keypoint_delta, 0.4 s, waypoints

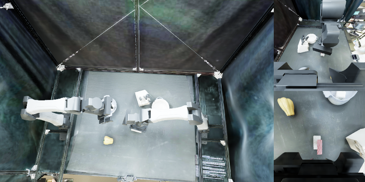R 28 1248 264, -18 98 6, 26 -1 97, 44. L -163 1102 302, 75 66 2, 3 1 -100, 74. Camera 1341, -1 93 38, 100 1 0

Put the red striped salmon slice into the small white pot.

R480545504502501504499501495 L500500500
